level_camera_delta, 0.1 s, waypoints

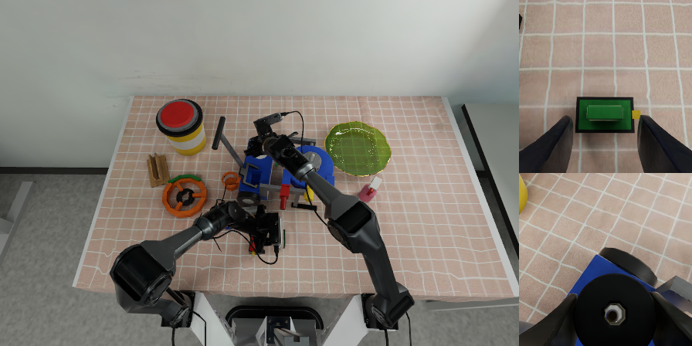R -15 809 544, -26 76 59, 91 0 41, 48. L 30 867 243, 58 82 -2, -3 0 -100, 45. Camera 947, -2 88 47, 100 2 0

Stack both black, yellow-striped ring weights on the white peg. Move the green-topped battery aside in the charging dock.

R500508500500500500457 L473462495500501501501
